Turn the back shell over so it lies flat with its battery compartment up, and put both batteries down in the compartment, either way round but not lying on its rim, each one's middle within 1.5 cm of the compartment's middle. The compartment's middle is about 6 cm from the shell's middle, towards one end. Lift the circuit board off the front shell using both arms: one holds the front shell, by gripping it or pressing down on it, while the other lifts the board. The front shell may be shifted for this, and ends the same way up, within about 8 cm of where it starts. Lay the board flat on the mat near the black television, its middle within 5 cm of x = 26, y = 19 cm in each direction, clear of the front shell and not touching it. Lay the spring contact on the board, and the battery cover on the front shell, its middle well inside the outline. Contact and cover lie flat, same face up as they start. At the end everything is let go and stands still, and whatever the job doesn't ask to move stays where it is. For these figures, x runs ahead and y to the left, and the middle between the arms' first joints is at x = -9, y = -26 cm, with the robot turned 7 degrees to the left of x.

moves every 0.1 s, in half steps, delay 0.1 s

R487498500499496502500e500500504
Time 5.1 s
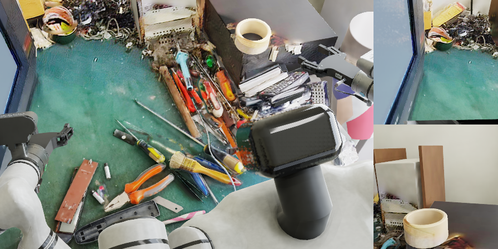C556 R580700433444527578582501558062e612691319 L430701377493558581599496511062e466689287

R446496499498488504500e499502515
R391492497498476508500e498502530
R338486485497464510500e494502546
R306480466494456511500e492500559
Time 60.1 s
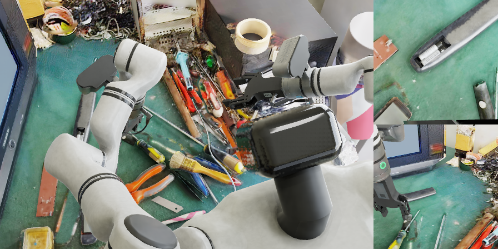C556 R534701409427558538545498589062e643637366 L467729391481597514559500580050e464662333

R532494535499512502500 L513498505
R526496527499510502500 L504498505
R525492529499510502500 L503498504
R531496532497510501500 L503498504
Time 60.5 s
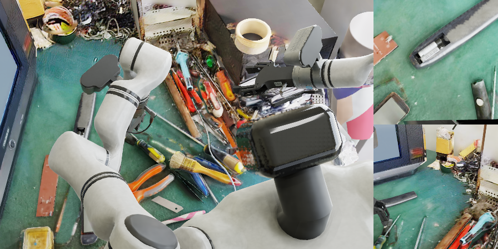C556 R539700414430557542550498586062e645635364 L467729391480597514559501581050e464662334

R524494524499508502500 L503498504
R519496519499508502500e507500490 L503498504
R515498515499506502500 L503498504
R509502509
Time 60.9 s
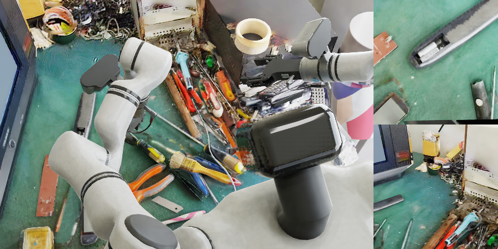C556 R543699418431556545554499584062e647633362 L468729391480597514559500581050e465662334

R507500508499504502500
R509498509
R511500510
R511500513498504499500
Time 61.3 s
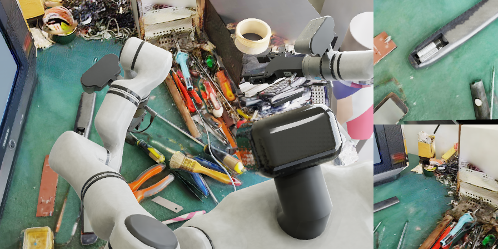C556 R544699420431556546556500583062e647633362 L468729392481597514559500581050e465662334

R508498511
R503498506
hold
Re502508496
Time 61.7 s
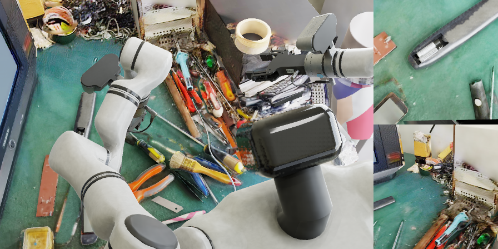C556 R545698421432556547557500582062e647632362 L468729392481597514559500581050e465662334

Re502508496
hold
hold
hold
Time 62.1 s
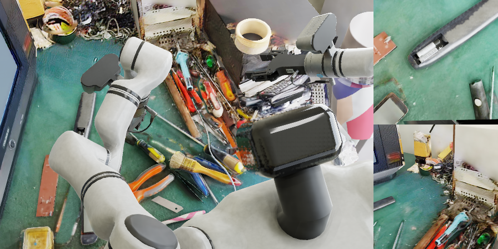C556 R545698422432556547557500582062e647632361 L468729392481597514559500581050e465662334

hold
L485510510500502500492
L469518520498506499492
L454524528497506496495
